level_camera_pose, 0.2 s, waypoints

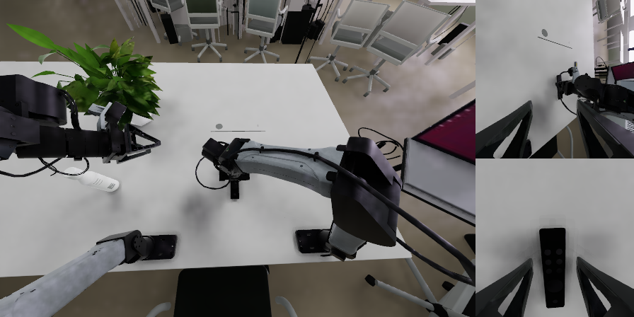R -2 539 189, 1 98 18, 100 -2 3, 66. L -237 326 193, 61 70 38, 76 -65 -2, 65. Camera 564, 2 90 44, 100 -2 0
R500635297501598518600498503066 L441581298561570538576435498065

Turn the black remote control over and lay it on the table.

R506614298499598520600500503066 L441582298560570538577436498066
